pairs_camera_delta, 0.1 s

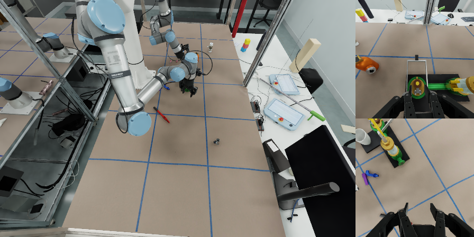R 73 -183 1139, -2 56 83, 83 47 -30, 66. L 83 -496 1417, 48 50 72, -2 83 -56, 38. Camera 1009, 1 -56 -83

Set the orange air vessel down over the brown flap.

R: position x=+0 y=+0 z=+0 rotation rx=+0.0 ry=+0.0 rz=-0.1 grip=-1 | L: position x=-3 y=-11 z=-17 rotation rx=-0.2 ry=-0.1 rz=+0.1 grip=+1
